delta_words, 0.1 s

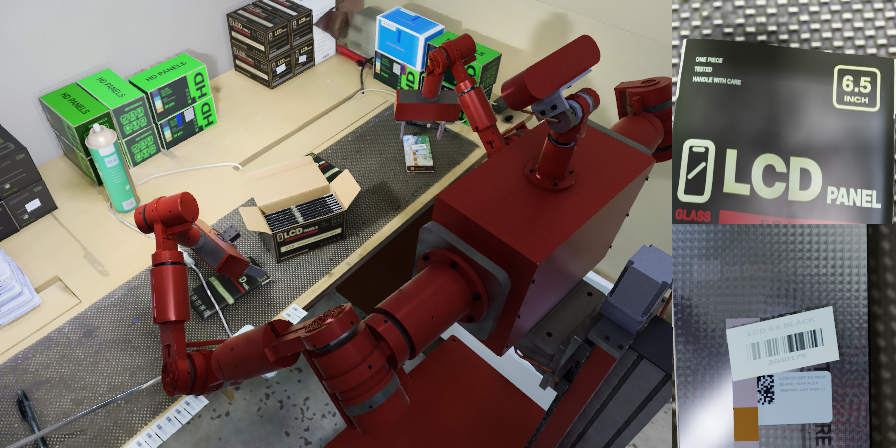R 228 934 1228, 1 94 34, 100 0 -3, 94. L -199 927 774, 41 83 38, 70 -1 -72, 94. Camera 977, 0 72 69, 100 0 0

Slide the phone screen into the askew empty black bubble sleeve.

R right 0 tipaway 0 close 1 L down 1 away 1 cw 1
